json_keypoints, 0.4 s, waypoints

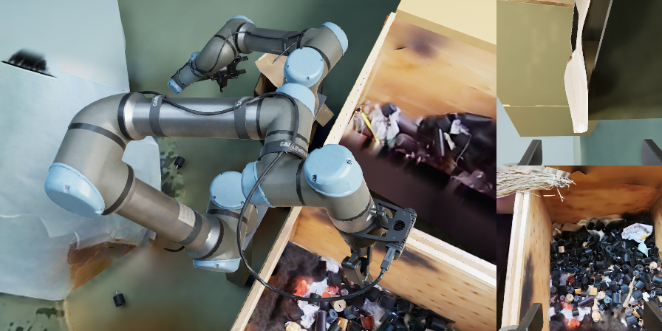R 370 -299 1365, 50 -2 -87, -4 -100 0, 87. L -419 649 449, 68 71 -15, -6 -15 -99, 87. Camera 238 -588 2197, -20 38 -90, 89 46 0
{"right": {"points": [309.9, -297.1, 1469.1, 371.8, -245.3, 1365.3, 367.8, -352.6, 1364.9]}, "left": {"points": [-500.9, 563.3, 467.1, -421.8, 640.9, 396.6, -415.8, 657.1, 502.2]}}

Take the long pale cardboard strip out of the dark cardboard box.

{"left": {"points": [-440.3, 617.4, 463.1, -360.3, 697.2, 406.4, -356.1, 709.1, 485.0]}}
